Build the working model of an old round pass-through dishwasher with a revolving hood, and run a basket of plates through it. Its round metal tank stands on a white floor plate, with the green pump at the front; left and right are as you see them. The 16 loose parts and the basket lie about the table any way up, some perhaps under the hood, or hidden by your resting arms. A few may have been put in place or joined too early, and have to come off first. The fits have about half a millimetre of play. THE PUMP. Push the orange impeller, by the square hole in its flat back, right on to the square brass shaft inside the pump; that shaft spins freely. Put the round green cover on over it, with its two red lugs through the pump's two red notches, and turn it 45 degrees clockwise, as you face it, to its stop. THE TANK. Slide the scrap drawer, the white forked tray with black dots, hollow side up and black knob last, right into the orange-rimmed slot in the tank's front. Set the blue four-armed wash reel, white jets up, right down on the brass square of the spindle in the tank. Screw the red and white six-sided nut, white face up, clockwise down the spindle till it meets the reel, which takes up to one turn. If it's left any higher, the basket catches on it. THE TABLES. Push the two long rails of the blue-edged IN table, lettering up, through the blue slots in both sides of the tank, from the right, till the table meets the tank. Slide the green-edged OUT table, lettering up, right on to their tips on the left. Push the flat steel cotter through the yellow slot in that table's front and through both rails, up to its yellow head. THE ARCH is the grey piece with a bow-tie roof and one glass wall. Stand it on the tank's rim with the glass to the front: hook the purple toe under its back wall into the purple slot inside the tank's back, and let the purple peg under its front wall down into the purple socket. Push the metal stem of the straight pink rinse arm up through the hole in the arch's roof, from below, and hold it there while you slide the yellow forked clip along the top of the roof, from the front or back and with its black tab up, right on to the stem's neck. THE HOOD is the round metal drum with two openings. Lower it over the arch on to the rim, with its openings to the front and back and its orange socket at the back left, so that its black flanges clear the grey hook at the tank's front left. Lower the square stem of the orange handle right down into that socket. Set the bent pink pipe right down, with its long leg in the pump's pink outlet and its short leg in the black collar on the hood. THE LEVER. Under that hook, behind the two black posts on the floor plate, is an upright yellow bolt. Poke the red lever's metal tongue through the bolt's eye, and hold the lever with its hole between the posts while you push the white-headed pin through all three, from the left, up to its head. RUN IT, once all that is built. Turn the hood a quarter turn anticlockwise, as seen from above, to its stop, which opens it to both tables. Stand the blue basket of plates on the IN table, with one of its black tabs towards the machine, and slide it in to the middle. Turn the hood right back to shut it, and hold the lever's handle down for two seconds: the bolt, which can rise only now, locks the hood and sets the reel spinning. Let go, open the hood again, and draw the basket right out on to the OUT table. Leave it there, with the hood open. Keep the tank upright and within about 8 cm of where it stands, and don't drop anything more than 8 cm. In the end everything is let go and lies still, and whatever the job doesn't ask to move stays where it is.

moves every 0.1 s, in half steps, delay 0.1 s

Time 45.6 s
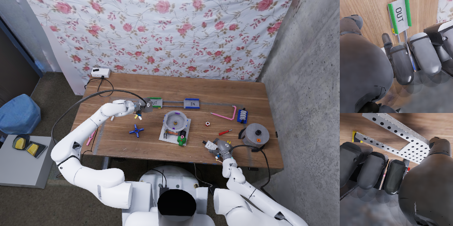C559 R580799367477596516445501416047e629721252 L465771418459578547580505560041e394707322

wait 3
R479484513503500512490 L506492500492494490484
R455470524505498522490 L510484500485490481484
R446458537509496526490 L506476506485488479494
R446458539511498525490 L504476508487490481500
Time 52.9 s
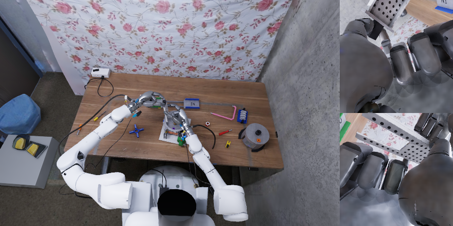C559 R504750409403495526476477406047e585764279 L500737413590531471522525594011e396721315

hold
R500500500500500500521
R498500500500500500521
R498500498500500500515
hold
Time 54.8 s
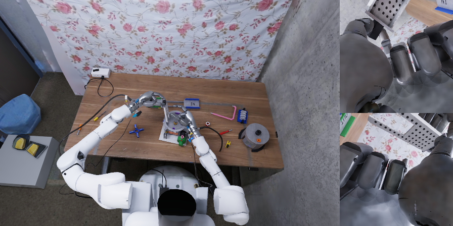C559 R515750406403495526476477406062e590762274 L500737413590532471522525594011e396721315

R512500497
R508500498
R502502498
hold
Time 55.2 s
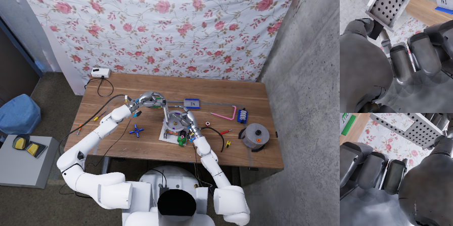C559 R516750405403495526476477406062e592761274 L500737413590532471522525594011e396721315

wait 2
R512512495490492496500 L501508484506506508492
R522520493482482493500 L504518468513514515492
R534522494479478489500 L506526454515520519492
R538520494477476487500 L506530448517522523492
R540518494477476487500 L503532446517522525492
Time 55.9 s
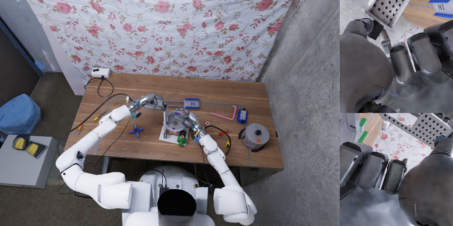C559 R520756403401503512488465407062e600758275 L501741406582545465530519594011e395719315

R538518496477476487500 L505528446517522523492
R538520496477474487500 L507526446519522523492
R540522498477474487500 L507526446519522523492
R540522498475476487500 L507524446523522521492
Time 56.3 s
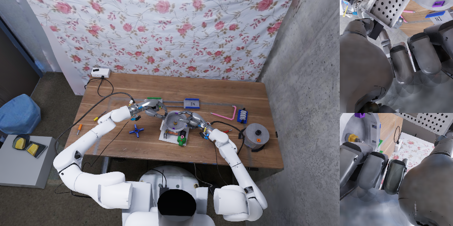C559 R527761400401511491502449414062e610750282 L502747395567563461541512590011e394717314

R538524498475476487500 L508522448525522519492
R536524498475476489500 L510522447525520517492
R536526498475476489500 L510520449527520515492
R536526496475474487500 L512518451529520513492e495506486
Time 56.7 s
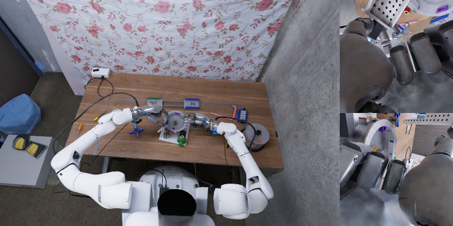C559 R534767398406515470513433427062e616743293 L504751385551579466553502585011e392715314

R534526496475474487500 L512518451529518513492e495506484
R530524501477478489500 L514514453531518511492
R528522501480482491500 L512514453531518511492
R516512503490490494500 L510514453529518511492
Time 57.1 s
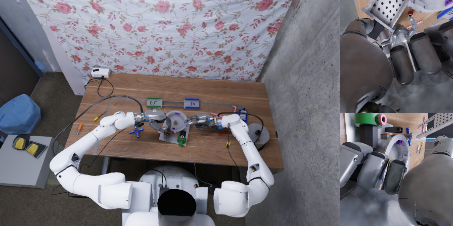C559 R540772396415516450519421442062e617736305 L506755377540589479564489576011e392715311

R504502506 L512516451531518511492
L512516453531518511492
L512514451529518511492e495506480
L512514451530518509492e495508478
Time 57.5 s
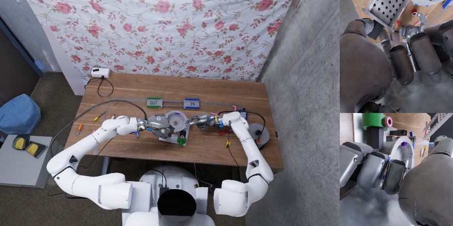C559 R542773397416515448519419445062e616735308 L508758369530595497575478563011e390713309

L514514451530518509492
L512516451529518511492
L512514453531518511492
L510518455531518511492
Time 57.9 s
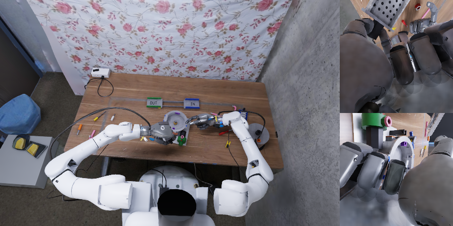C559 R541773397416515448519419445062e616735309 L510761360524596516584471547011e389714306

L508522454529520511492e499516482
Re506490502 L506530458527522513492e505528486
Re506490502 L506536462525522513492
L499546472521524513492
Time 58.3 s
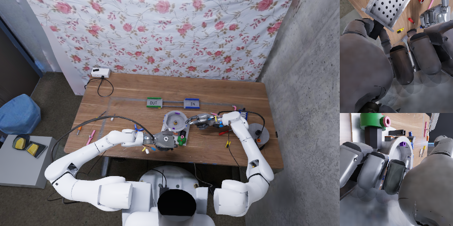C559 R541773397416515448520419445062e617734309 L511767353519592534592471527011e389716304

L495556474517526515492
L489564486515526517492
L490566494511526518492e527544523
L492546498507518512492e523534517
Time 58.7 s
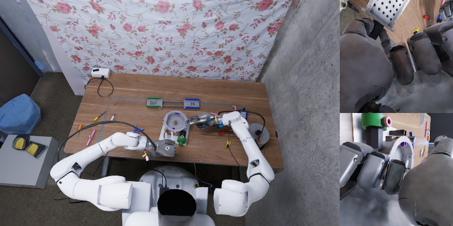C559 R541773397416515448519419445062e617734309 L509779349515589543598481506011e392722306

L494546500506516510492
L488560499509522514492
L492548494507518512492
L496538498504514510492
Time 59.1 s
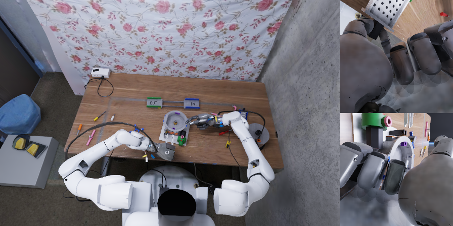C559 R541773397416515448519419445062e617734309 L506790350513588546599490491011e397728310

L494540500506516510492
L494538500506514510492
L496530498502510508492
L500516506500506504492
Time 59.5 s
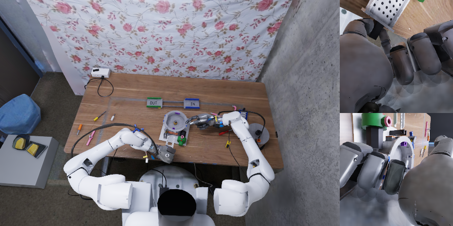C559 R541773397416515448519419445062e617734309 L505797350511586549598498481011e400730313

L503508514
L505502516
L503504514502502502492
L503504514e503490518
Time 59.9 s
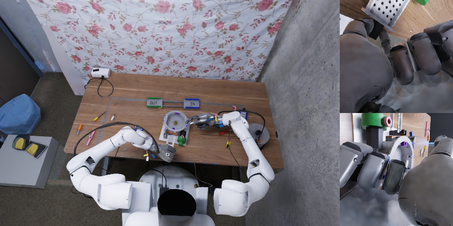C559 R541773397416515448519419445062e617734309 L505799353511586549598499479011e402731315

L505502514e503488520
L503502512
L500502506
hold
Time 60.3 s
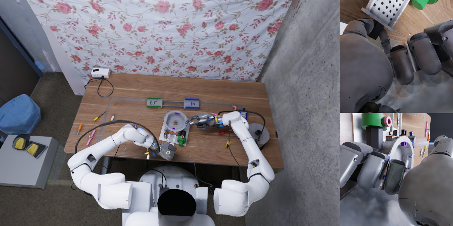C559 R541773397416515448519419445062e617734309 L506799355511586550598500478011e403730318

hold
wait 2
L502502504
L504504510
L502502510
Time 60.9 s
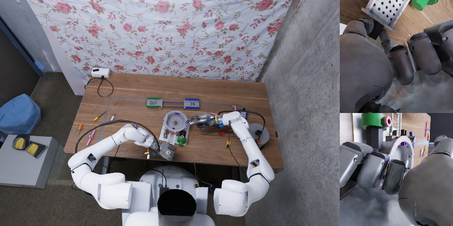C559 R541773397416515448519419445062e617734309 L506799356511586550598500478011e403730318

L502500508
L502500508
L502500508e503490514
L502500508e501488514
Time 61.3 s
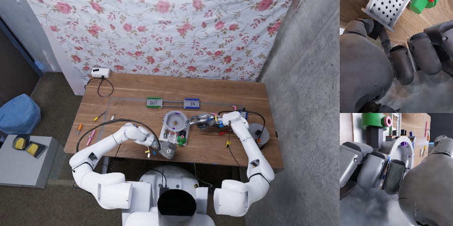C559 R541773397416515448519419445062e617734309 L506799358511586550598500478011e404730320

L500500506
hold
hold
hold
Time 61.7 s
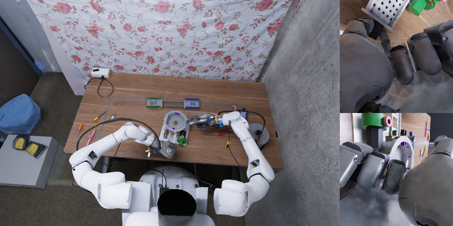C559 R541773397416515448519419445062e617734309 L507800359511586550598500478011e404729321

L505500516
L510500532
L510500540
L508500534
L505500528
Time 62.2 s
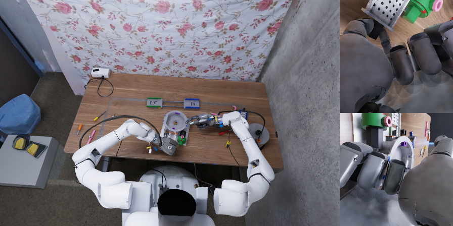C559 R541773397416515448519419445062e617734309 L508800364511586550598500478011e407729325

L505500516e505488518
L503500512e503486516
L503500512
L503500514
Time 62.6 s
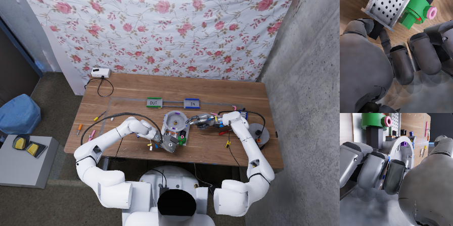C559 R541773397416515448519419445062e617734309 L509800368511586550598500478011e409728328

L503500516
L503500516
L503500514
L502500506
